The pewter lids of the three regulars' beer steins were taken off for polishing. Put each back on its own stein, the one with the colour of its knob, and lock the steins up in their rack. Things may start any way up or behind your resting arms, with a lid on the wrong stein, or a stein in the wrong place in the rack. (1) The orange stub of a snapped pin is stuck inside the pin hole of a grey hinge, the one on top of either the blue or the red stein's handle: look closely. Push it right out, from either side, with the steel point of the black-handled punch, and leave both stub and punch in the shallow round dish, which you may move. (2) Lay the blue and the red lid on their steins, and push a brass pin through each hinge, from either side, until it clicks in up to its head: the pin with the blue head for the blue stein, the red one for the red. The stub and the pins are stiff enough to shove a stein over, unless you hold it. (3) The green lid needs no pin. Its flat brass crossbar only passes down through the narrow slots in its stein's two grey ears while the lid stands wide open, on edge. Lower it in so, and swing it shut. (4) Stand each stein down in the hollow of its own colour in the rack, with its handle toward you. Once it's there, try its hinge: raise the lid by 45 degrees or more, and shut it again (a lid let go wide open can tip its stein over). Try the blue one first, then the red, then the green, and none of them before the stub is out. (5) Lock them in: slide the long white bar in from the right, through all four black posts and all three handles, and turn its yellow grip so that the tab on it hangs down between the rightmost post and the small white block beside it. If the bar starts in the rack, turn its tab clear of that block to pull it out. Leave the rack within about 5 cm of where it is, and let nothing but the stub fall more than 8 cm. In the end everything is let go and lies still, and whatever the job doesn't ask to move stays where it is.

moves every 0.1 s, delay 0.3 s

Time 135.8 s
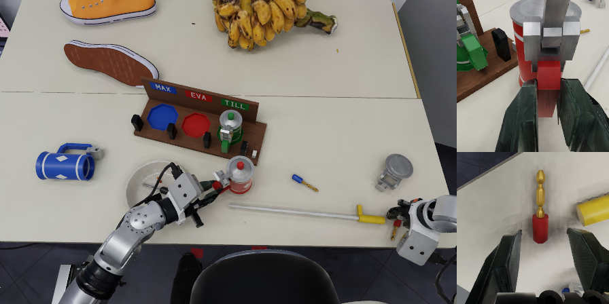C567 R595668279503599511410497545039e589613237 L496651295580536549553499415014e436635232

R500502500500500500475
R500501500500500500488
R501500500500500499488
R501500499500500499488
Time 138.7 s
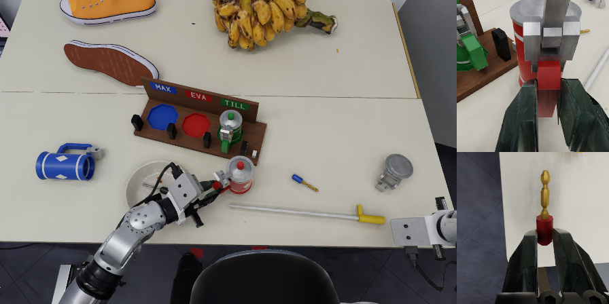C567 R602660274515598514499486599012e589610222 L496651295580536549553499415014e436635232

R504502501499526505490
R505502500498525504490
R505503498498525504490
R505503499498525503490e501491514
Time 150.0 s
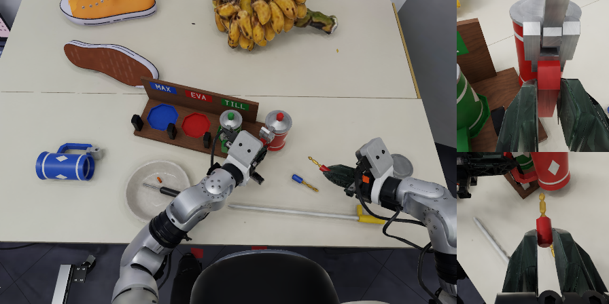C567 R546640302433556548570527566012e587620239 L520649319561537571577497436014e460641257

R489494509503498501490 L501498500
R490495510
R490494511503499501490
R492495509
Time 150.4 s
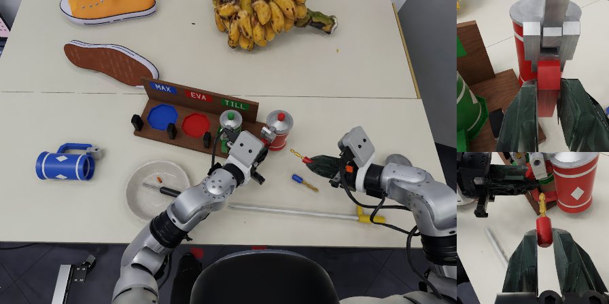C567 R540639304428554544564528572012e585621245 L521649319561536571576498435014e460641257

R493495508
R494494508
R493493509
R493494509502499501490
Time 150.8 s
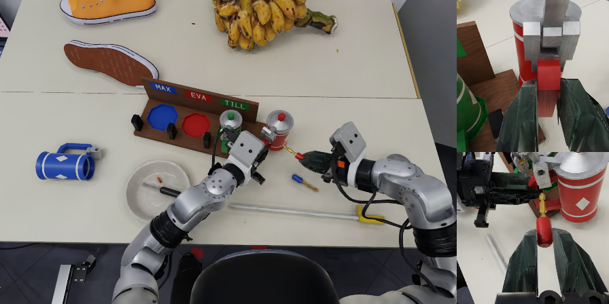C567 R536639307427553543563528573012e584622248 L521649319561536571576498435014e460641257

R496494506
R498494504
R499493503503500501490
R499492504503500501490
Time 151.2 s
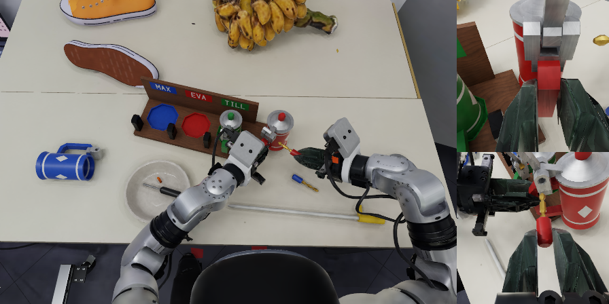C567 R534639308427553542562528573012e583622250 L521648319561536571576498435014e460641257

R499492504503500501490
R499492504503500501490
R500494503
R500495502
R500496502
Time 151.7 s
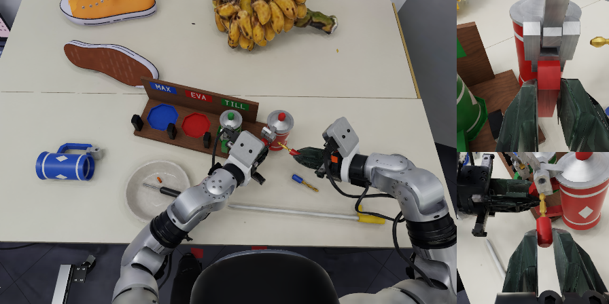C567 R534639309427553542562528573012e583622251 L521648319561536571576498435014e460641257

R500498501
hold
hold
hold
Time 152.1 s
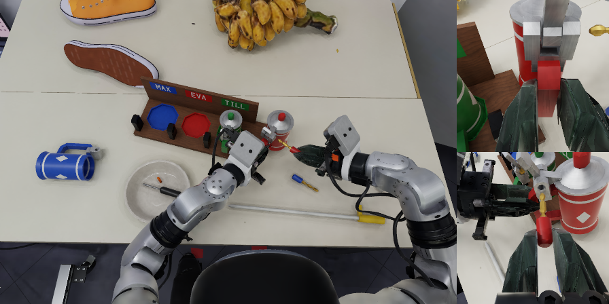C567 R534638309426551544562527574012e583622251 L521648319561536571576498435014e460641257

R497501501500501501490
R495502503
R496502502501501501490
R497502500
R498502499
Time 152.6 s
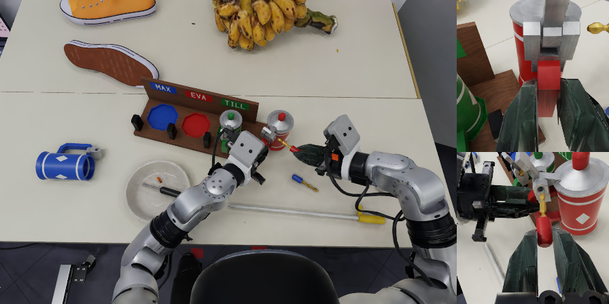C567 R533638310426551545563527573012e583623251 L521648319561536571576498435014e460641257

R496501502
R494501503
R494501503
R495502504
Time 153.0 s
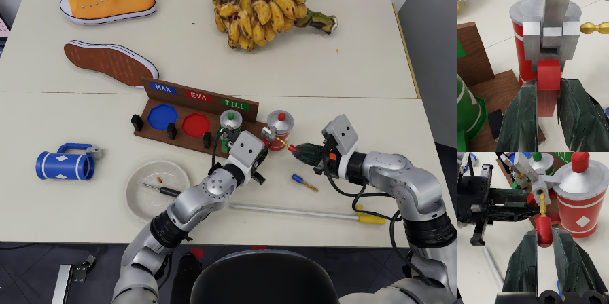C567 R533638310426550545563527573012e582623251 L521648319561536571576498435014e460641257

R494502505
R495501505
R495501504
R494501505
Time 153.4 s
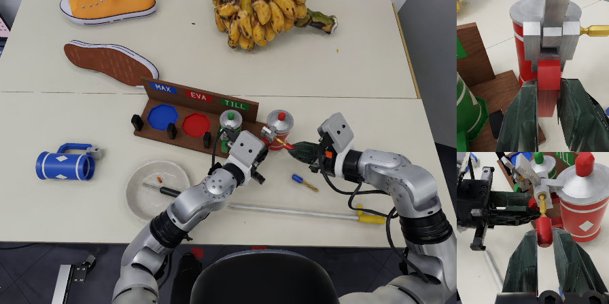C567 R531638311426550545563527573012e581624253 L521648319561536571576498435014e460641258

R494501505 L502501499
R494500505 L502500498
R494501505 L502501499
R495501504 L502501499
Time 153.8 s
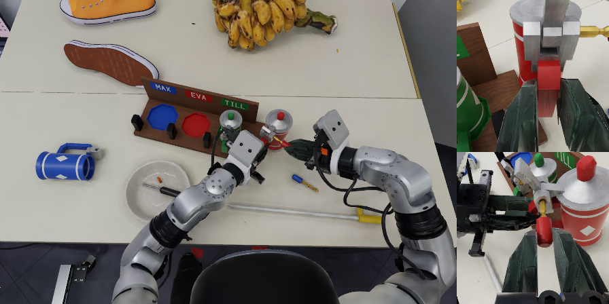C567 R529638313426550545563527573012e580624255 L520648319561536571576498435014e460641258

R494500505 L503500497
R493500506 L503500497
R494500505 L503500497
R495501505 L503501497
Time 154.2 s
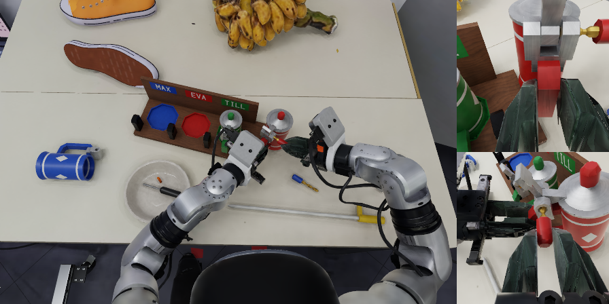C567 R527638314426550545563527573012e578624257 L521648319560536571577498436014e460641258

R494501505 L502501498
R494501505 L502501498
R496500503 L504500496
R497499502 L505500496
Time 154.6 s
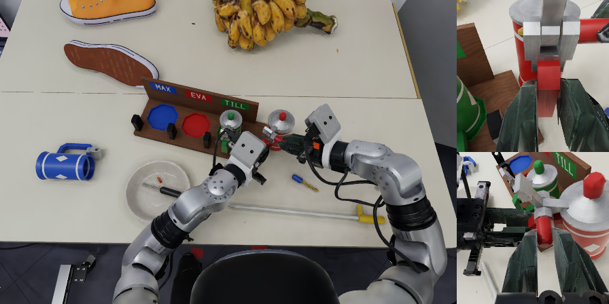C567 R525638316426550544562528573012e577625259 L521648319560536572577499437014e461641257

R497499502 L505499496
R497499502 L506499496
R497499502 L505499496
R497499502 L505499496
R497499502 L506499496
R497499502 L506499496
R498499501 L503500497500501500490
R499499501500500500490 L500500499
R499499501500500500526
R499499501500500500526
R499499501501500500519
hold
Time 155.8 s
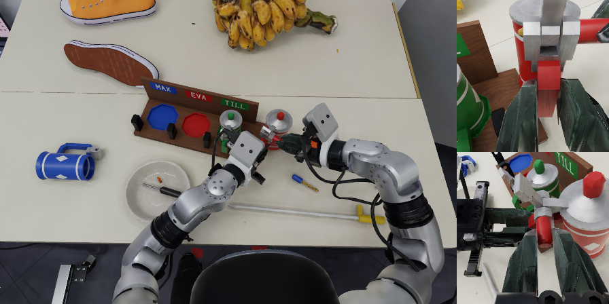C567 R525639316426551544563528573018e577625259 L520649319560537571577499436014e460641257

hold
hold
hold
R504498496
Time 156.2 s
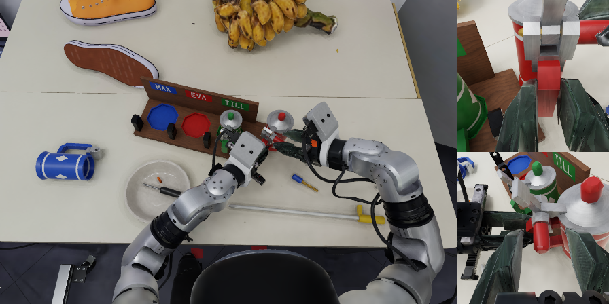C567 R525638317426550545563528573036e577625259 L521649318560537571577499436014e460641257

R507495494
R509494493
R507494493
R507495493
R507496494
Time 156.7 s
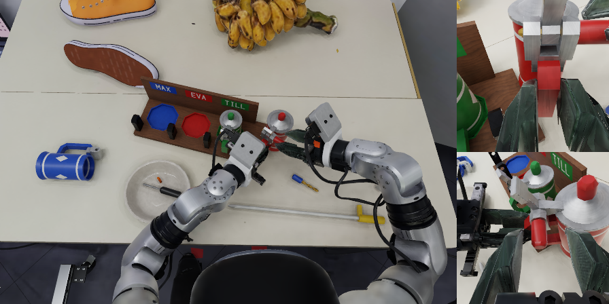C567 R527637316427551546564526573036e578624258 L521649318560537571577499436014e460641257

R507496494
R507496494
R505497495
R503499496
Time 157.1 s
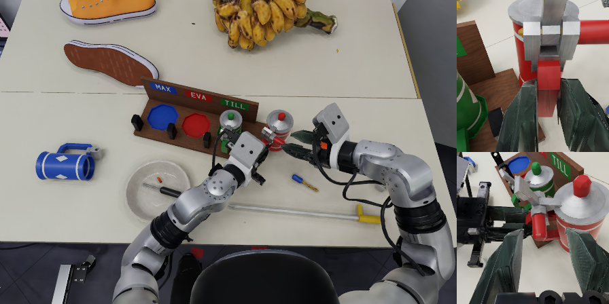C567 R529635314427550546563526573036e579623257 L521649318560537571577499436014e460641257

R502500497
R502500498
R501500498
R501501498
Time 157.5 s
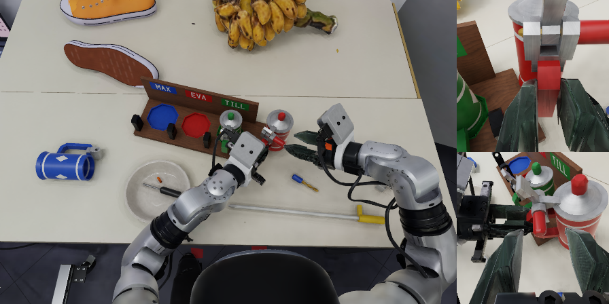C567 R530635314426550546563526573036e580622256 L521649318560537571577499436014e460641257

hold
hold
hold
hold
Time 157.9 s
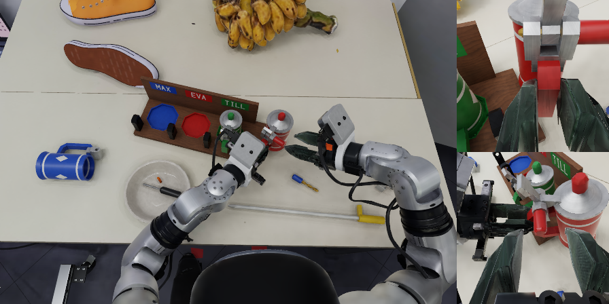C567 R531635313426550545563527573036e580622256 L521649318560537571577499436014e460641257

R503497506503499496540 L493487503499497499490
R506494513506498492540 L486474506498496498490
R508493519509498488530 L483464507496496496490
R507498514506500492511 L490474503497498497490
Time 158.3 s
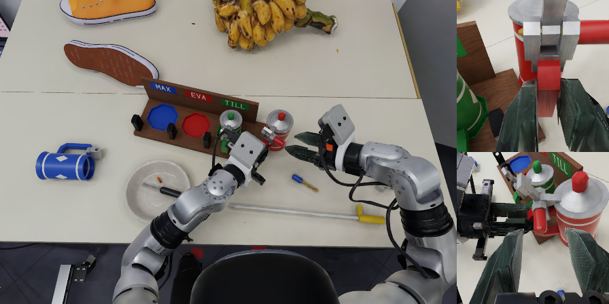C567 R530634313426550544562527574051e580621256 L520648319559537572578499437014e460641258

R507499513506499492500 L489476503497498498490
R508496515508499490500 L487472503496498497490
R510493520510498487500 L484464505496497496490
R507496514507499491500 L489477502497499497490
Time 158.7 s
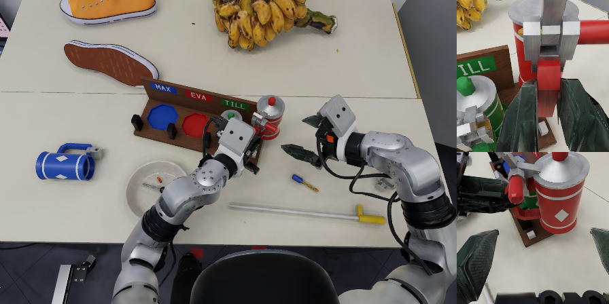C567 R532632317430553547562514577081e580618259 L514638321556537574581495442014e460638261

R509498514506499491500 L487480501497499498490
R509497515507499490500 L481478503497499498490
R511494518510498488500 L475470506498498497490
R513496517509497487500 L469477504498498497490
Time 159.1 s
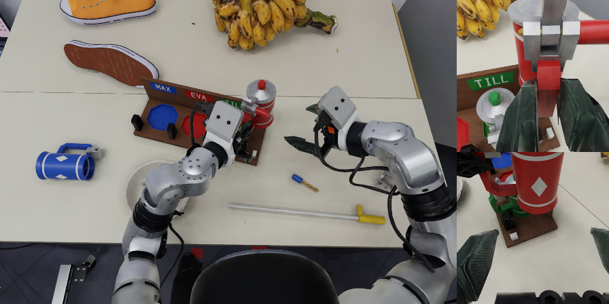C567 R533630322434556550561501580081e580615261 L510628323554536576583491445014e460634265

R514497516509496486500 L466484502499499497490
R514497516508496486500 L464488501501499497490e465488491
R515499514507495486500 L466501500502498498490e466498481
R516500513507494486500 L470512500504496498490
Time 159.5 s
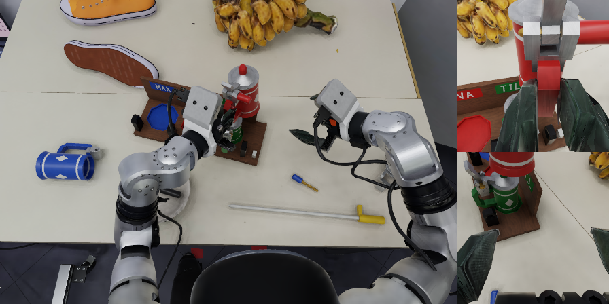C567 R536628327439559553555484582081e579611263 L498619325551535578585488449014e456630266

R517501512507494485500 L476518499505497499490
R516501511506494485500 L474521503508492501490
R517501510505494485500 L479525503508491502490
R517502509505493486500 L483529502508490503490
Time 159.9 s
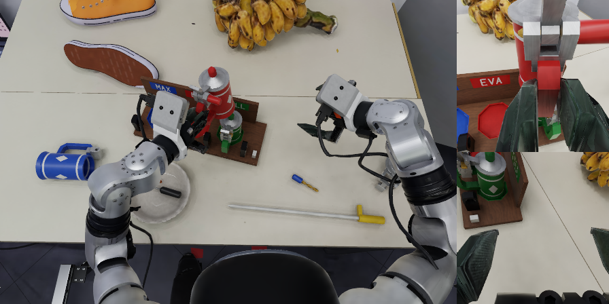C567 R541629331444564553545470584081e578609264 L485624325548533582588488454014e447632258

R512501507504496490500 L491516502506494502490
R512502506504495490500 L492517502506494502490
R513502506503494489500 L492524502506493502490
R516502507504493487500 L488537502505491503490
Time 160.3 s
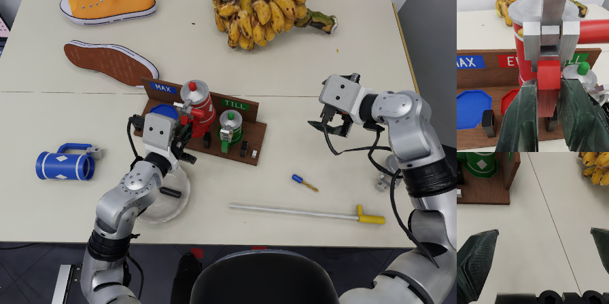C567 R545629333449568553535460585081e577607265 L479634325538529588593492463014e445638248

R511501506503495490500 L492523503504494503490
R513504504502493488500 L497520505504497502490
R517506504503490484500 L501524506504500501490
R523509502502488480500 L501523504
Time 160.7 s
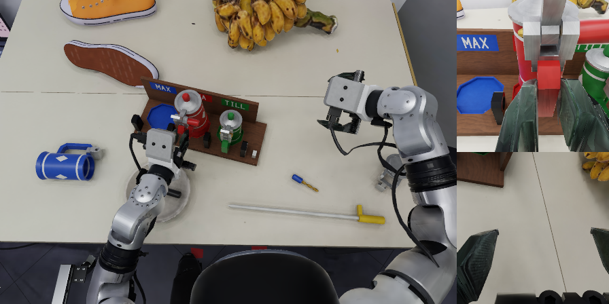C567 R550631335455573552522453585081e577606266 L474645325527525593596497473014e447643241

R525510500502487479500 L500512502
R526511497500487479500 L502502500
R526512494499486480500 L502502499
R528513490498486480500 L502502499
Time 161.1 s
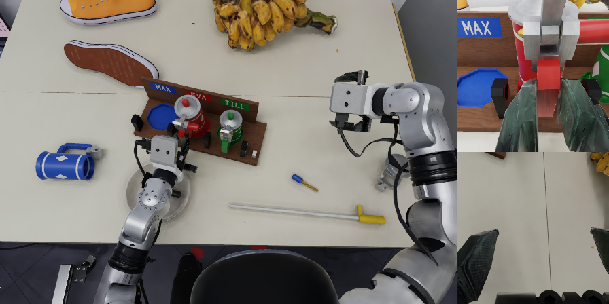C567 R555633335462578549505449586081e576605267 L474650327526522594597499474014e449645240

R528514487498486480500 L501501499
R530514483497487479500
R532513481496487479500
R532516477494488480500
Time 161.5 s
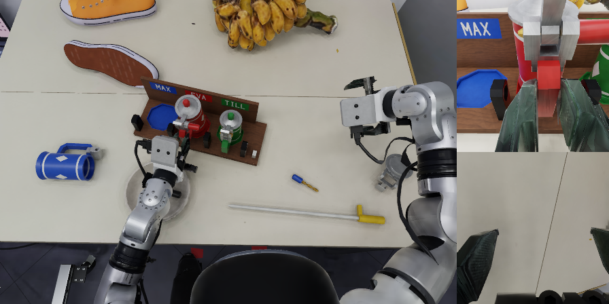C567 R566638332475587543476451584081e576604267 L475650327526521594596499473014e449645240

R532517475493488480500
R522511483495492487500
R519511483495491487500
R523513479494491485500
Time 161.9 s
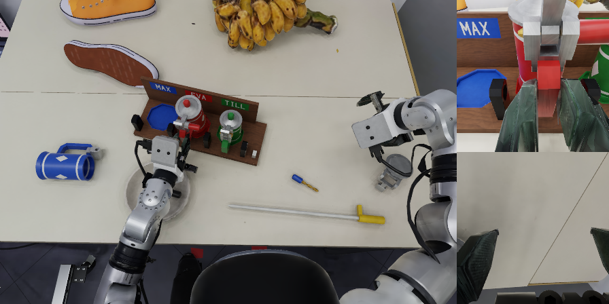C567 R578643325491593536454464581081e578603265 L475650327526521594596499473014e449645240

R520511482495493487500
R518510483496492488500
R519510483496492488500
R522511481495492487500
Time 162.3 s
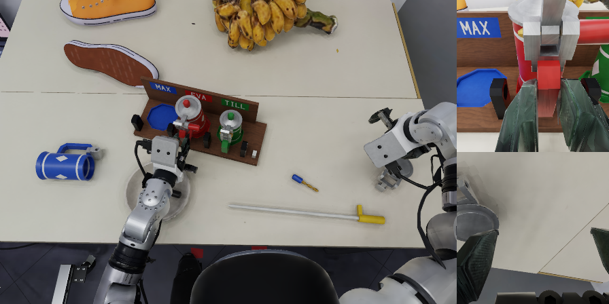C567 R585646318503595531441477577081e581603261 L475651327526522594596499473014e449645240

R513507489496495492500
R511506490497496493500
R511506490497497494500
R512507490497496494500
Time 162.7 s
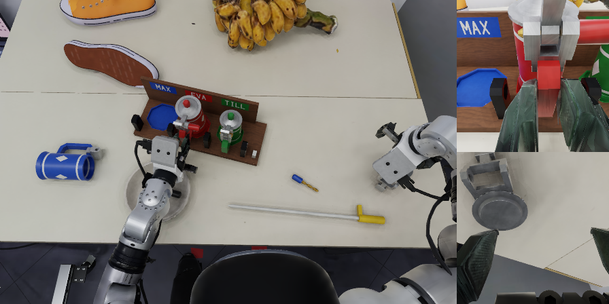C567 R591649313512595528432487573081e583602258 L474651327526522594596499473014e449645240

R511506492497497494500
R511505492498498495500
R510504492498498495500
R509504493498498495500
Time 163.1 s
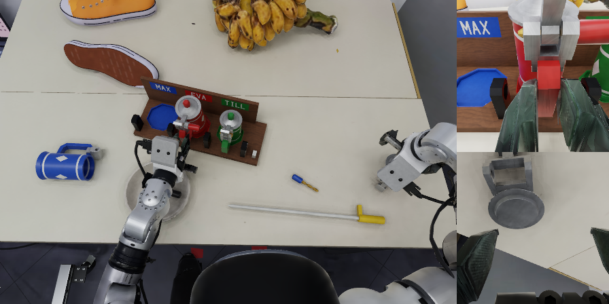C567 R594651311516595526429493570081e583602257 L474651327526522594596499473014e449645240

R508504493498498495500
R508504494498499496500
R506502496
R505501498
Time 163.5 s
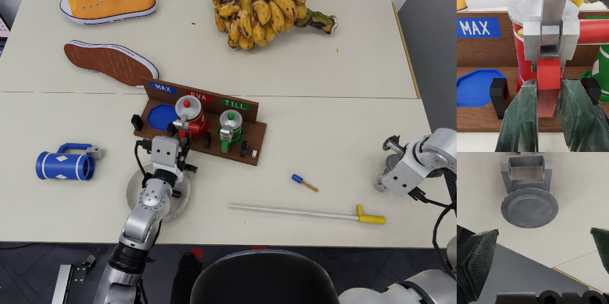C567 R596652309520595525427497568081e584601255 L475651327526522594596499473014e449645240

R504501498
R504501498
R504501498
R504501498
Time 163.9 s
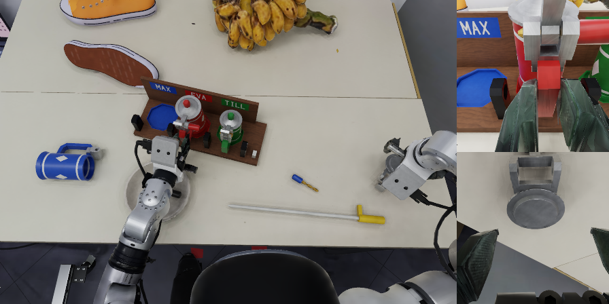C567 R597652308521595525426498567081e584601255 L475651327526522594596499473014e449645240

R503501499
R503501499
hold
hold
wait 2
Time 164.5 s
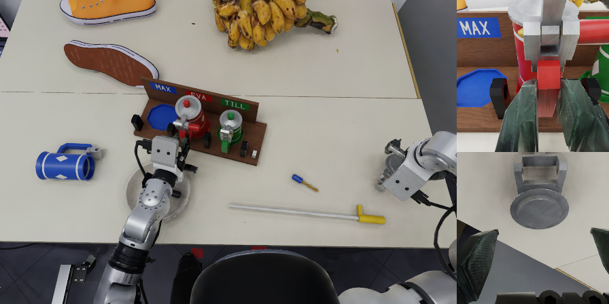C567 R597652308522595524426499568081e584601255 L475651327526522594596499473014e449645240

hold
R502509501 L501504501
R503518503500499501500 L502507502
R503516502 L501507502
R503514502 L500507502
R503514502 L500506501
R503513502 L500507501
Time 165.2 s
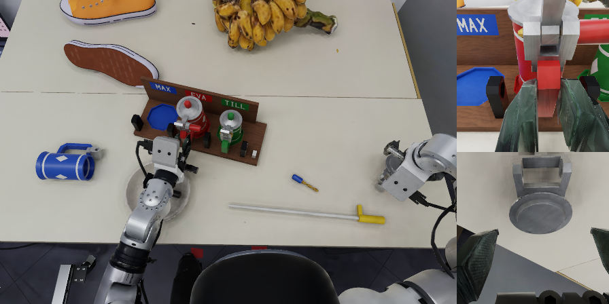C567 R598656308521595525426499567081e584603256 L475652327527522594596498473014e449645240

R503511502 L500505501500501501490
R502510502 L500503500
R501510502 L499502500499500501490
R501508502
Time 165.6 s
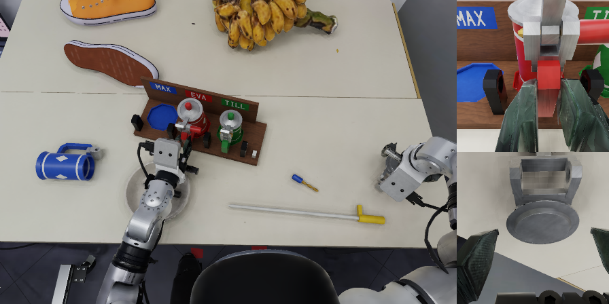C567 R600660309521595525426498567081e583605258 L475654327527522594596498473014e450645239

R500505501 L499500501495499502490
R500502500 L500499501492500503490
R499501500500499500460 L500500502490500503490
R499501500500499500460 L500500503490499503490
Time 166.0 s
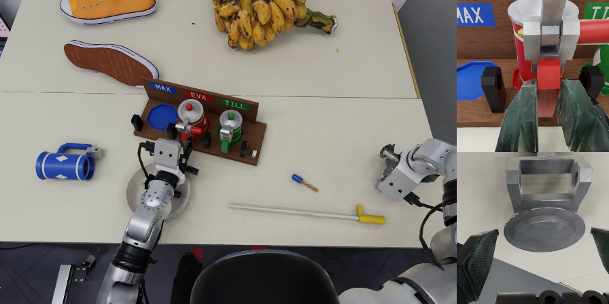C567 R600663310521595525426499567081e582606259 L475654327527524593596499472014e449645240

R499501500500499500460 L500500503494499501490
R499501500499500500460 L500501502497500500490
R500501500499500500460 L499501501499500500521
R499501500499500500460 L500501501499500500521
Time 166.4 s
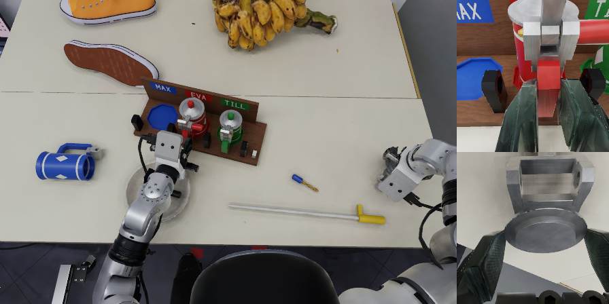C567 R600663310521595525426498567064e582606259 L476654328526534590596500472014e448643243

L499501501499499500516
L499502500
L499503500
L499502500
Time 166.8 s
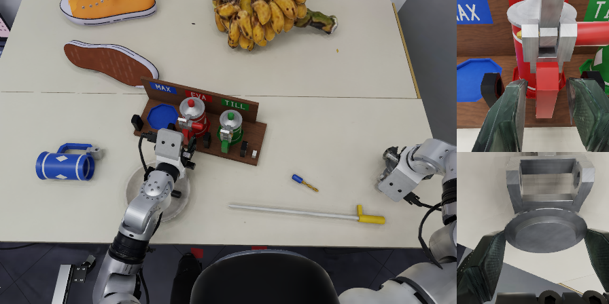C567 R600663310521595525426499567064e582606259 L476653328527534590596500472033e448643244

hold
hold
hold
hold
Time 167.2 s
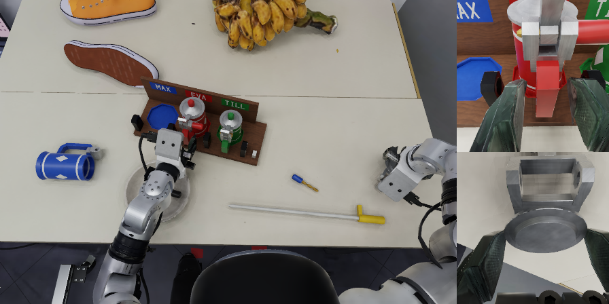C567 R600663310521595524426499567064e582606259 L476654328526535590596499472033e448643244

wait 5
R497486501 L497493488500501499500
R495472502500499502490 L494486476
R480474506501497508490 L499484474499504494511
R468484508502495512490 L505486479498506490511
R463494508502495514490 L507491484497507488506
R457496512502494515490 L508494484497508488500
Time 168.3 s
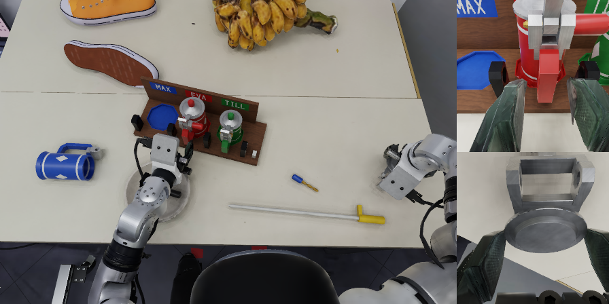C567 R597658310518595523424499565064e582605260 L474651322528535589596497472038e446643240

R456497511502494515490 L509494485498508488500
R456496511502494516490 L509495485498507487500
R456493510504494517490 L509493485498507487500
R455494508504494518490 L510493485497508486500
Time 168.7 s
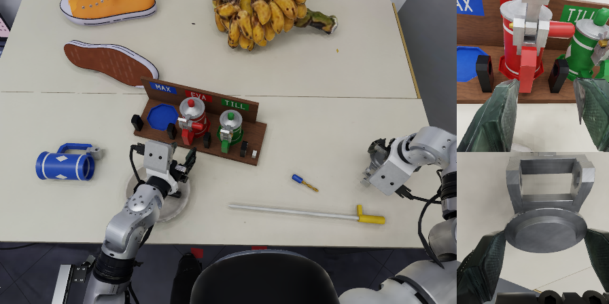C567 R586658312504597523422489561064e581605261 L476649318538533586592483465044e445643237

R461492506505495516490 L510494486497508487500
R459491504505496517490 L509495484497508486500
R456490503506496519490 L509496483496508485500
R464489503506497517490 L507496486497507487500
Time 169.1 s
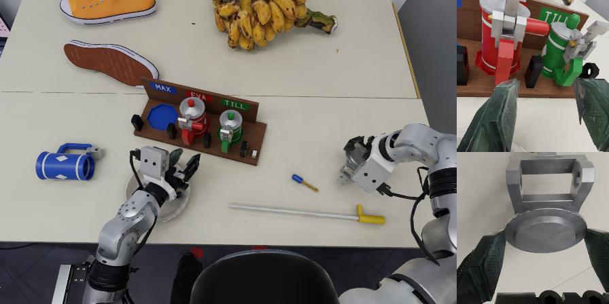C567 R570658313483596523421473555064e580607261 L480647312552527581584466458044e444643233

R464486502507498518490 L509495486497507487500
R462485500507498519490 L509495483496508485500
R468486500506498516490 L508496486496507487500
R466484499508498517490 L508496485496507486500
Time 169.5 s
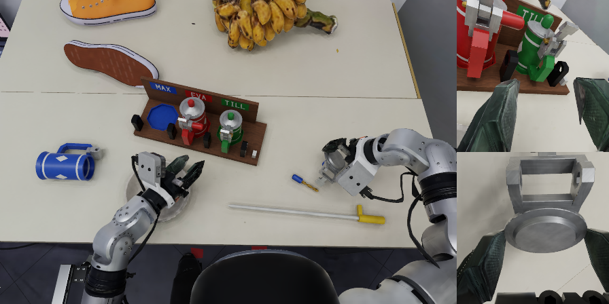C567 R558657312464590524426457551064e581609260 L483645308562521575574453452044e444643230

R464483497508499520490 L510496482496508484500
R471484497507499516490 L507498485496507488500
R469481498508499517490 L508496485496507487500
R466481496509500520490 L509496482496509485500
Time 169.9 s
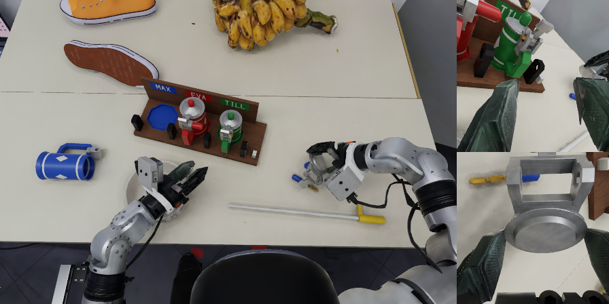C567 R548656309449582526433443548064e583610257 L486644304570513570562441448044e445643228

R473484497507500516490 L507498486496507488500
R472481497508500516490 L508497485496507487500
R469480495509500518490 L511496481495509484500
R463480490510500522490e502514487 L513495477494511480500
